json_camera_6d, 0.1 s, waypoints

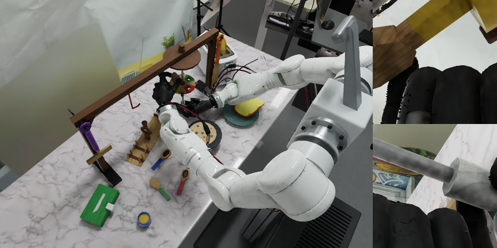R -18 -90 1308, -75 -7 66, 57 -58 58, 20, tips 22 -138 206, 32 -152 190, 12 -122 113, 25 -126 115, 25 -115 98. L -49 -192 1120, 65 -70 28, -74 -52 42, 28, tips -14 147 191, -3 174 194, -8 130 109, -4 126 98, 9 126 85. Camera 1052, 0 -59 -81
{"right": {"position": [-0.018, -0.090, 1.308], "rotation": [-0.336, -0.812, -0.477, 0.568, -0.579, 0.585], "gripper": 0.020, "thumb": [0.022, -0.138, 0.206], "index": [0.032, -0.152, 0.190], "middle": [0.012, -0.122, 0.113], "ring": [0.025, -0.126, 0.115], "little": [0.025, -0.115, 0.098]}, "left": {"position": [-0.049, -0.192, 1.120], "rotation": [0.152, 0.482, 0.863, -0.742, -0.521, 0.421], "gripper": 0.028, "thumb": [-0.014, 0.147, 0.191], "index": [-0.003, 0.174, 0.194], "middle": [-0.008, 0.130, 0.109], "ring": [-0.004, 0.126, 0.098], "little": [0.009, 0.126, 0.085]}}

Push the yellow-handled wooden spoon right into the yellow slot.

{"right": {"position": [-0.017, -0.091, 1.308], "rotation": [-0.335, -0.816, -0.471, 0.571, -0.574, 0.588], "gripper": 0.000, "thumb": [0.021, -0.138, 0.206], "index": [0.032, -0.152, 0.190], "middle": [0.012, -0.122, 0.113], "ring": [0.025, -0.126, 0.115], "little": [0.025, -0.115, 0.098]}, "left": {"position": [-0.049, -0.191, 1.122], "rotation": [0.158, 0.474, 0.866, -0.752, -0.511, 0.417], "gripper": 0.000, "thumb": [-0.014, 0.147, 0.191], "index": [-0.003, 0.175, 0.194], "middle": [-0.009, 0.130, 0.109], "ring": [-0.004, 0.126, 0.098], "little": [0.009, 0.126, 0.085]}}
